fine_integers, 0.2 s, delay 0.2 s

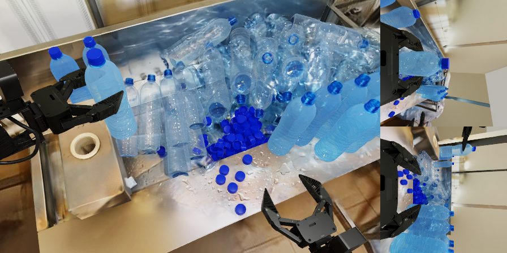R 468 -117 165, 72 68 -9, 69 -73 1, 95. L 465 302 341, 88 -43 -18, -44 -90 0, 72. Camera 172 2 797, 47 19 -86, 38 -93 0
46775,-11684,16490,-18653,-7516,-17140,9460,46481,30155,34138,21555,-5013,17982,7208

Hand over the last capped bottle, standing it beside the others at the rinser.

45960,-11358,15426,-18755,-7607,-16854,9422,46188,32698,34225,21884,-4457,18278,3134
